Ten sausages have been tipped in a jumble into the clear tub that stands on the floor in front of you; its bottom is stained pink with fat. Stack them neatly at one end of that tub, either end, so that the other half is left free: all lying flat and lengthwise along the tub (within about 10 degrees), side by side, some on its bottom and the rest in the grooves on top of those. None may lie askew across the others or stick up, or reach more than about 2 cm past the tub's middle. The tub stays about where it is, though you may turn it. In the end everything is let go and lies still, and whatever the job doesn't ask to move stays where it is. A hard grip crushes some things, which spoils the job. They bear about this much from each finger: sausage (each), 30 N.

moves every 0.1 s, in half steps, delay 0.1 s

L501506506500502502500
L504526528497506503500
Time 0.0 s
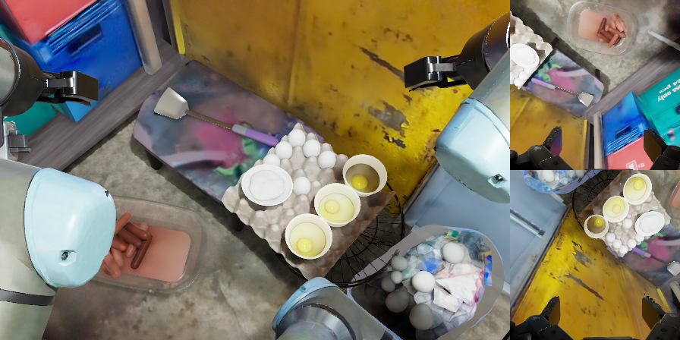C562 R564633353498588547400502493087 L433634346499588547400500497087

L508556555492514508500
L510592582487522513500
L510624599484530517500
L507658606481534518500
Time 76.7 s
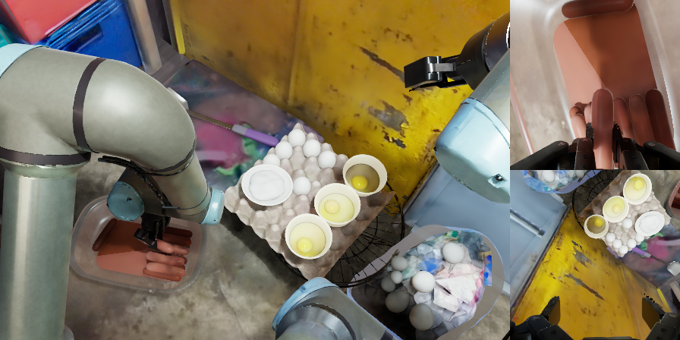C562 R564633353498588547400502493087 L440796348491592461536539585021

L530514496491466514500
L521510497493474511500
L515506499496484507500
L508502500497494503500
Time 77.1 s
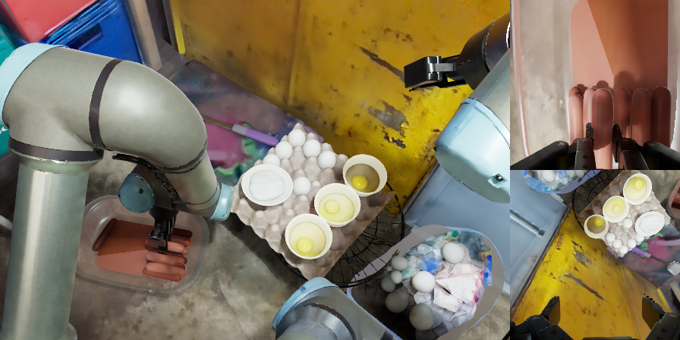C562 R564633353498588547400502493087 L444798348492589456517545588021

hold
hold
hold
hold
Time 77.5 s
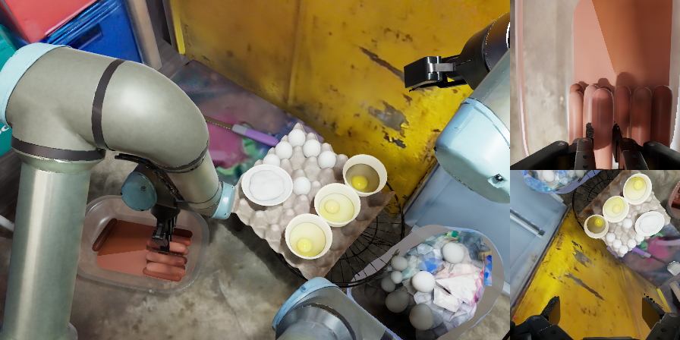C562 R564633353498588547400502493087 L445798348492589455517546587021

L500508498
L499518496
L499524496
L499524496
L498518498
L498512498
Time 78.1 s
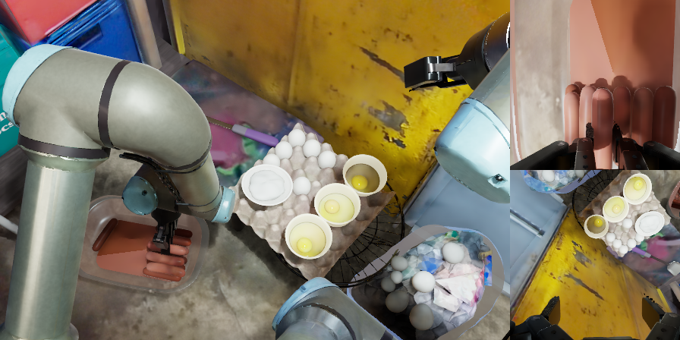C562 R564633353498588547400502493087 L444803347492589455517546587021

L500506500502500500505
L500502500502500500505
L500498500500500500505
L500496500
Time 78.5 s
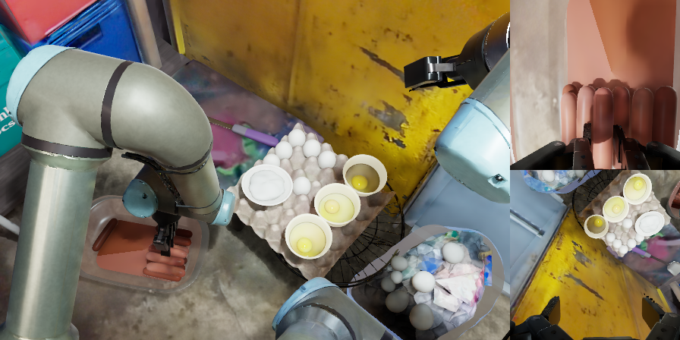C562 R564633353498588547400502493087 L444803347492589455517545588026

L501486506
L503476513
L490448518513488499510
L477426519523476497510
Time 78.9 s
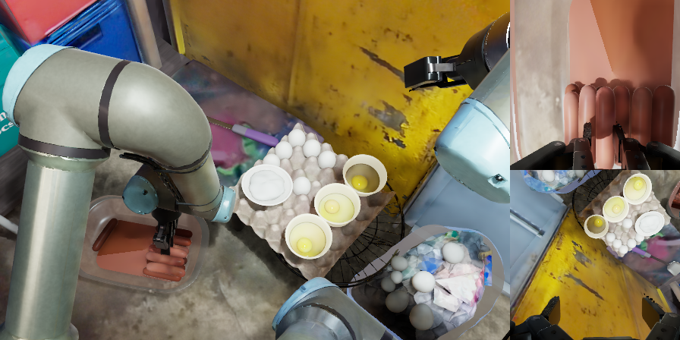C562 R564633353498588547400502493087 L444800348492589456516545588026

L463408518531466499510
L461406520531466499500
L454412520531464501500
L450418523530464503500
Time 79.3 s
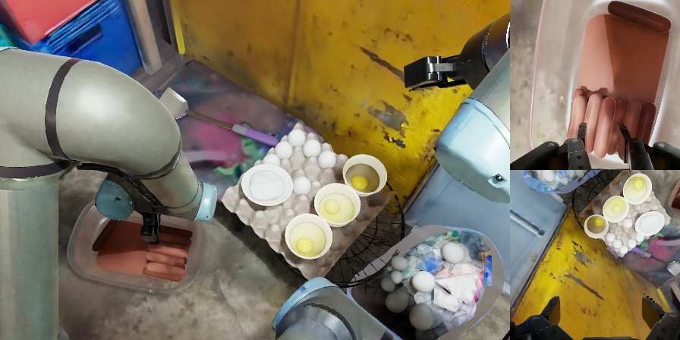C562 R564633353498588547400502493087 L437783351500597474496526596036

L468450515518478502500
L484478507508490502500
hold
hold
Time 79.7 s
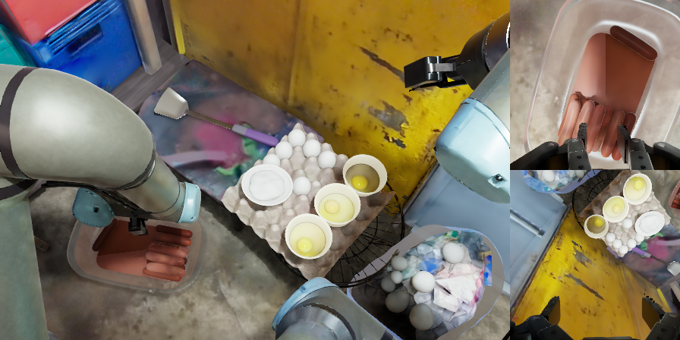C562 R564633353498588547400502493087 L433777353502598482486518597036

hold
hold
L497504503502496502500
L487512511505488505500
L472526522508472508500
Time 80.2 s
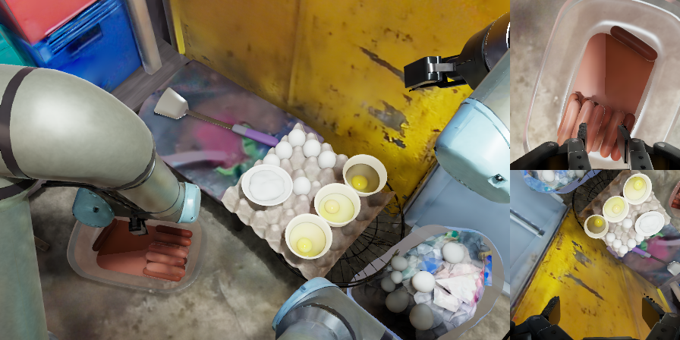C562 R564633353498588547400502493087 L433778354501599483483517597036

L458540531512458511500
L446550539515446514500
L437556541517440514500
L432558540519434515500
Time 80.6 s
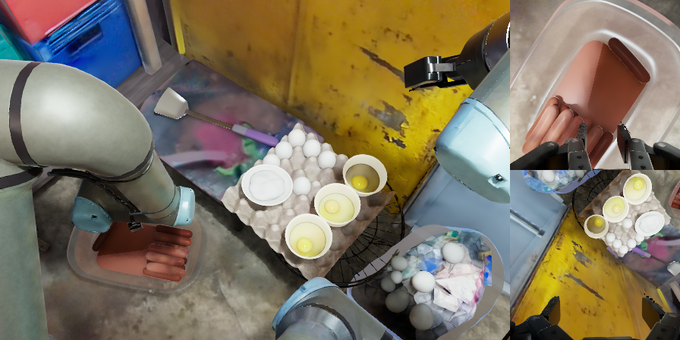C562 R564633353498588547400502493087 L424786360497600491454506588036

L428560535520432513500
L430558527520432513500
L434552522520438511500
L441544515519446508500
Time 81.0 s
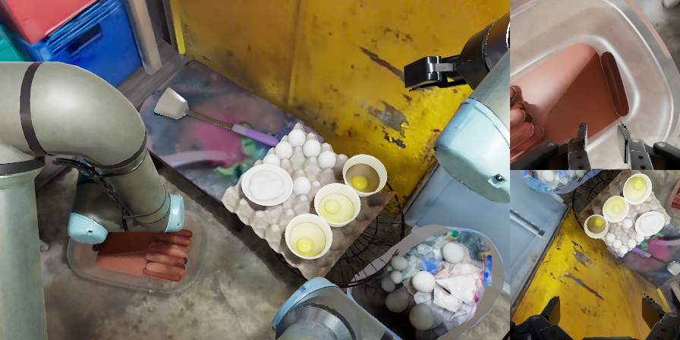C562 R564633353498588547400502493087 L411796366491600501421492561036

L453532510515460505500
L470520506508474502500
L487508503504488501500
L495502503
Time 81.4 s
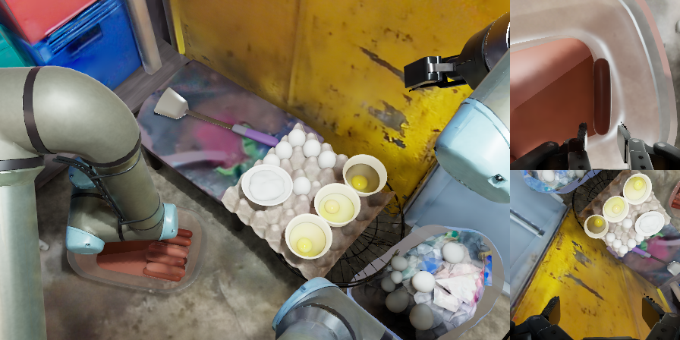C562 R564633353498588547400502493087 L405801367488599506411487544036

hold
hold
hold
L495510493500500502492
L491520486500500502492
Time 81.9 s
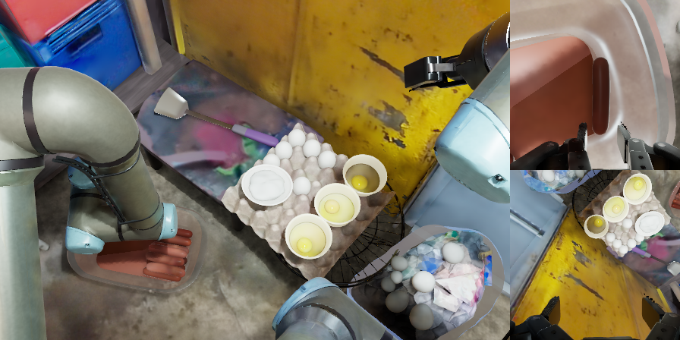C562 R564633353498588547400502493087 L405801367488599506411486544036

L492518488500500500492
L495520495
L498524502
L495534503
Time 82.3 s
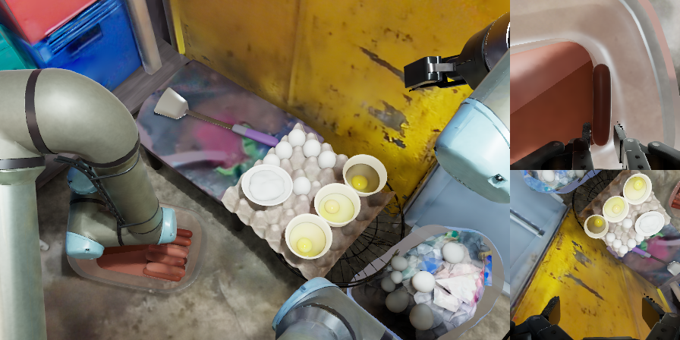C562 R564633353498588547400502493087 L404805366488599506411486544028

L495530503
L498522502
L500512502
L500506502500500500493
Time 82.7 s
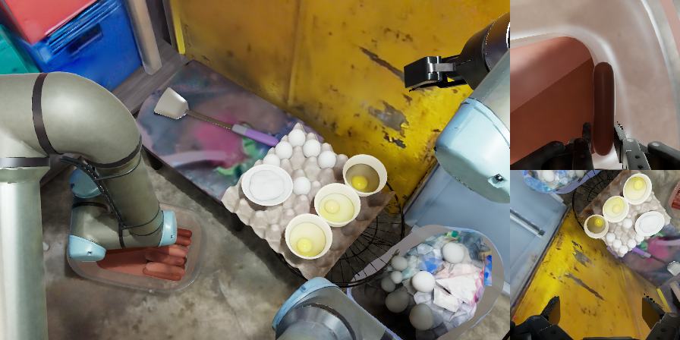C562 R564633353498588547400502493087 L403810366488599506411486544028

L500502502500500500493
L500500502500500500493
hold
L502494498
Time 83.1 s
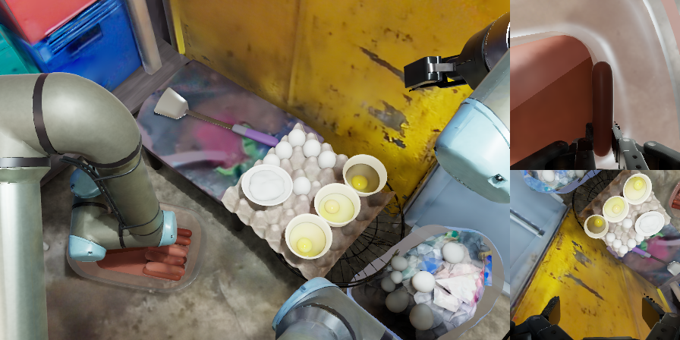C562 R564633353498588547400502493087 L403810366488599506411486544021

L500486498
L500462498
L500442502
L526424496491512494500
L552420489483526486500
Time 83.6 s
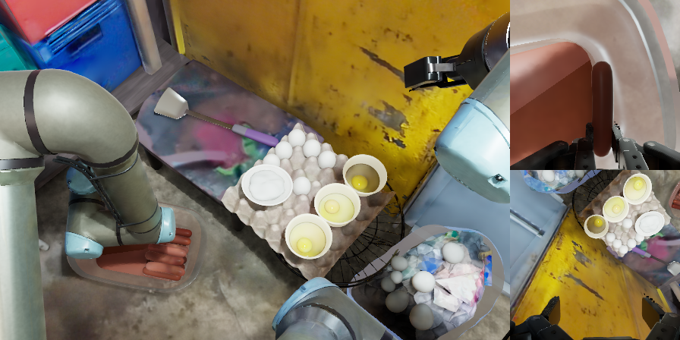C562 R564633353498588547400502493087 L404801365488599505412487545021

L584416480477536483500
L596418475479536485500
L568448482486522491500
L530476496495510497500
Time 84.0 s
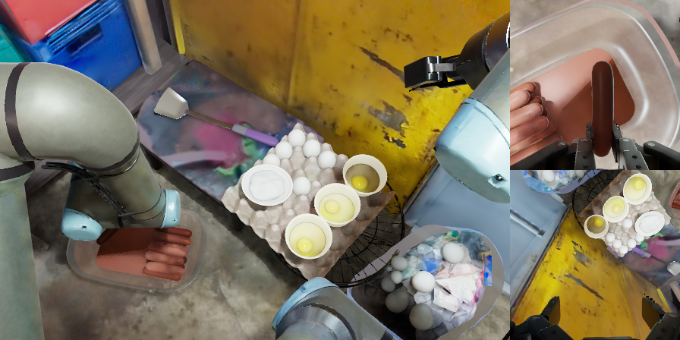C562 R564633353498588547400502493087 L419787361498600493423503564021

hold
hold
hold
hold
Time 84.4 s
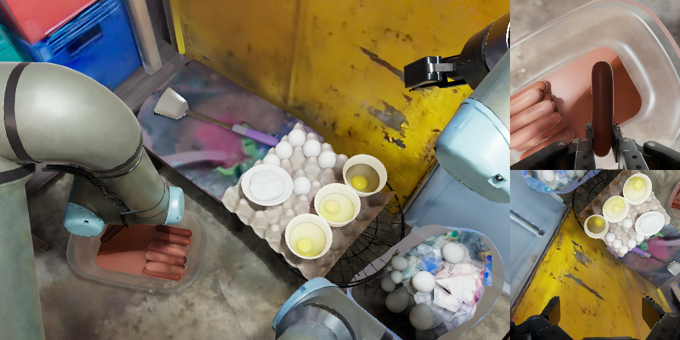C562 R564633353498588547400502493087 L419787361498600493423503564021

L506502499500504500500
L521508499497518497500
L544514496491538496500
L565522492485556493500
L580526489483568492500
L587530485482576488500
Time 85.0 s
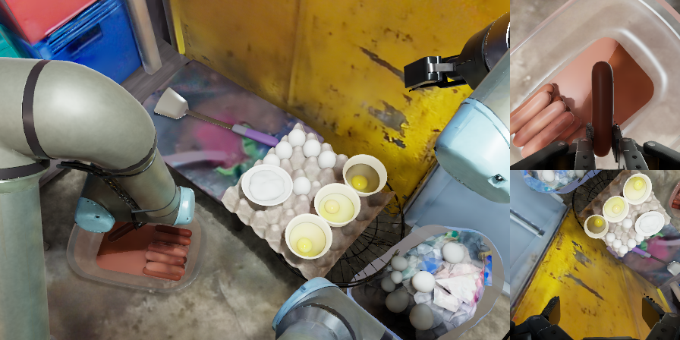C562 R564633353498588547400502493087 L429791360498599486446511583021

L593530480480580487500
L590528475479580485500
L582526473480574487500
L569522475482564488500
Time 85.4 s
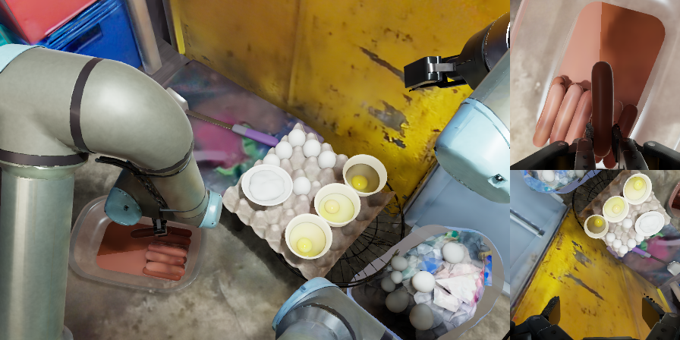C562 R564633353498588547400502493087 L445796356497597474494525597021

L554516479488550491500
L534510487492532492500
L514504493497514497500
L503502497
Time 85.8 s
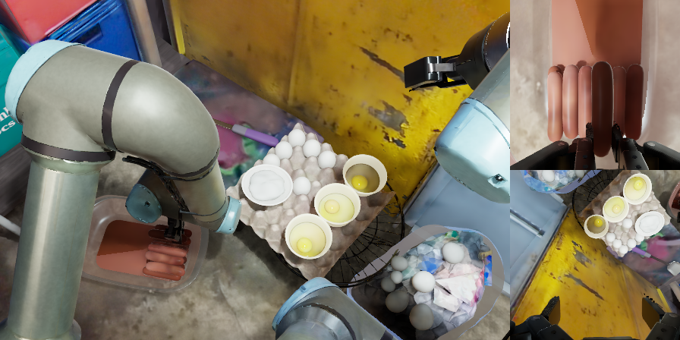C562 R564633353498588547400502493087 L452798353495595470518531593021

hold
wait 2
L500510500
L500518500500498500500
L500524498
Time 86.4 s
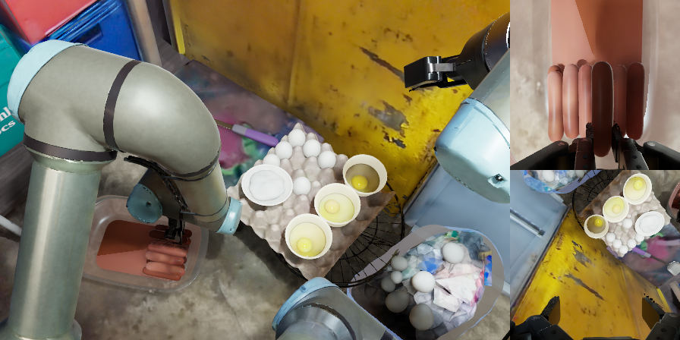C562 R564633353498588547400502493087 L452799353494595470517531593021

L500524498
L498518498
L500514500
L500506500500500498505
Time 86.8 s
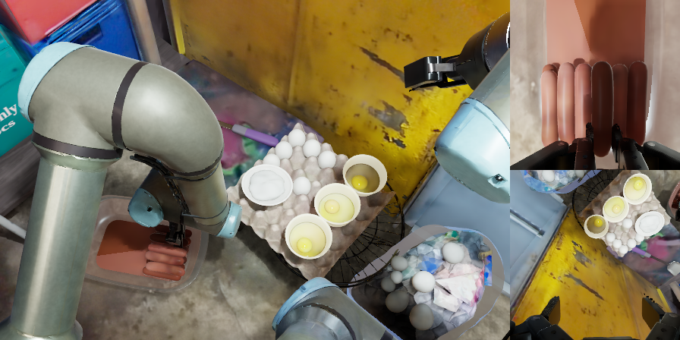C562 R564633353498588547400502493087 L452803352494595470517531594021

L500504500500500500505
L500498502500500500505
hold
L501486506
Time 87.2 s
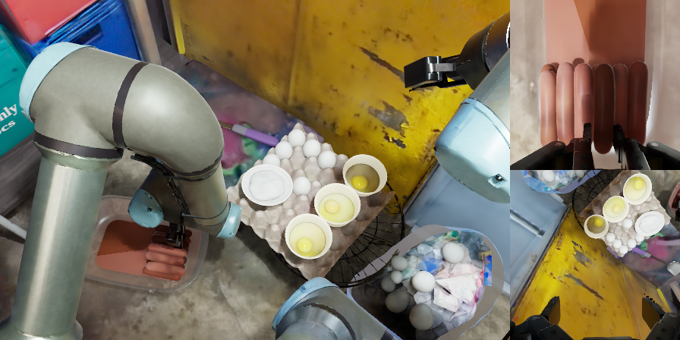C562 R564633353498588547400502493087 L452803352494595469517531594026

L502474511
L507446506517500496511
L509426496532500493511
L511400486545500492509
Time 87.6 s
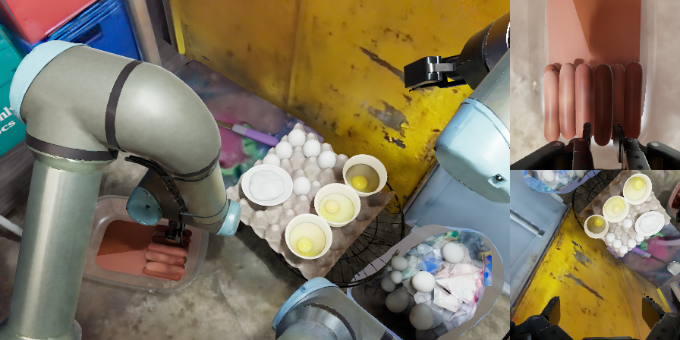C562 R564633353498588547400502493087 L453795352496598478517522596037

L513388489544500494500
L514378483532500495500
L515378481517500498500
L511422488
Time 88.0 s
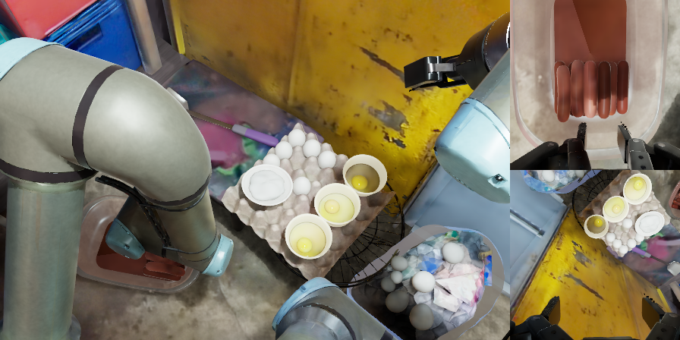C562 R564633353498588547400502493087 L455774349500600499518501598036

L505466495
hold
hold
hold
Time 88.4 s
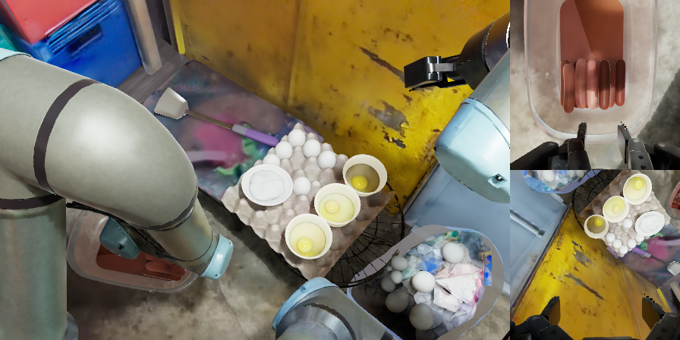C562 R564633353498588547400502493087 L456770349500600500518501598036

hold
hold
hold
hold
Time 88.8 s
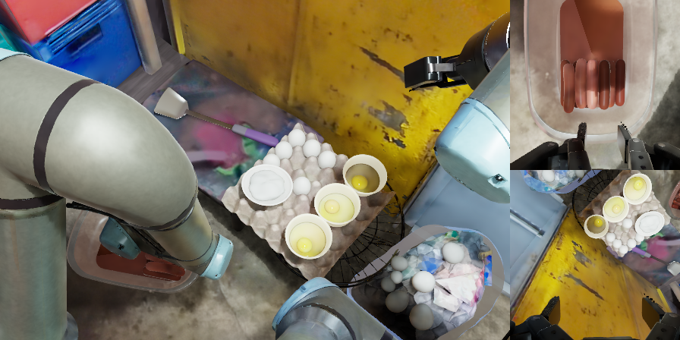C562 R564633353498588547400502493087 L456770349500600500518500598036

hold
hold
hold
hold
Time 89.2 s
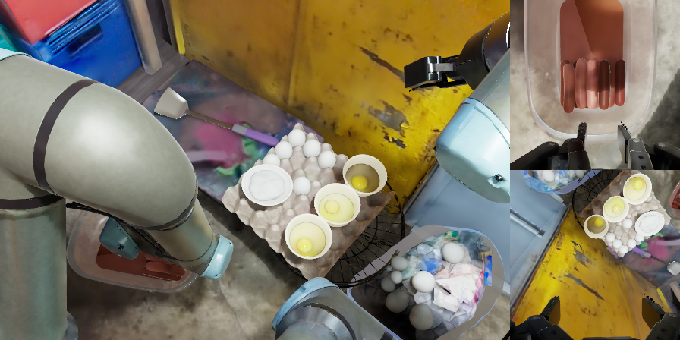C562 R564633353498588547400502493087 L456770349500600500518500598036

hold
hold
hold
hold
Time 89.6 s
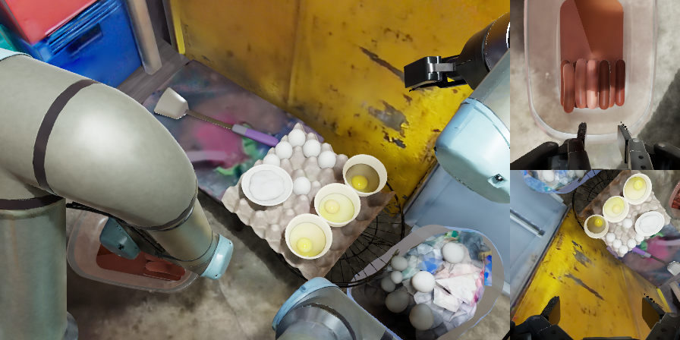C562 R564633353498588547400502493087 L456770349500600500518500598036

done
